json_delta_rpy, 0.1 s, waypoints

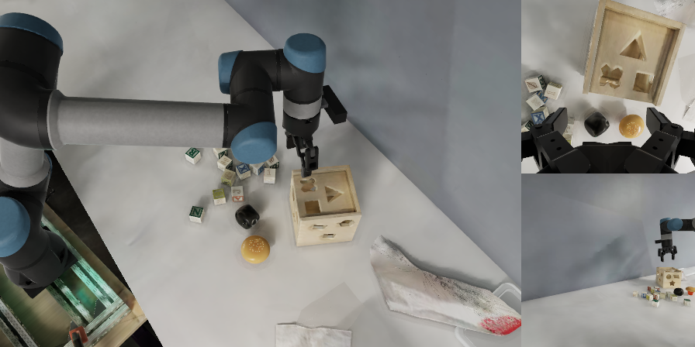R 542 -384 225, -9 -11 -99, -47 -87 14, 85. Camera 56 -717 1089, 39 36 -85, 68 -73 0

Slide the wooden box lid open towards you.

{"arm": {"position": {"x": 38.3, "y": -81.7, "z": -30.3}, "rotation": {"roll": -4.6, "pitch": 1.6, "yaw": -9.0}}}
